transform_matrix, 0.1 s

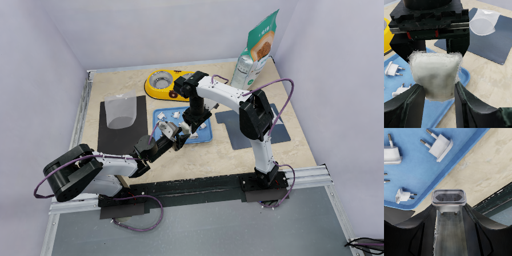R 242 -15 114, -12 -1 -99, -80 -60 10, 33. L 213 15 139, 61 -79 -3, -79 -61 0, 34. Camera -190 12 889, 49 -3 -87, -10 -99 -2
right matrix: 0.592 -0.798 -0.115 0.242 -0.804 -0.595 -0.010 -0.015 -0.061 0.099 -0.993 0.114; gripper: 0.033
left matrix: 0.018 -0.792 0.610 0.213 -0.024 -0.610 -0.792 0.015 1.000 0.000 -0.030 0.139; gripper: 0.034

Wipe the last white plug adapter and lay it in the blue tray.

right matrix: 0.593 -0.796 -0.120 0.238 -0.803 -0.596 -0.015 -0.019 -0.059 0.106 -0.993 0.113; gripper: 0.000
left matrix: 0.014 -0.793 0.609 0.213 -0.018 -0.609 -0.793 0.016 1.000 0.000 -0.022 0.140; gripper: 0.000
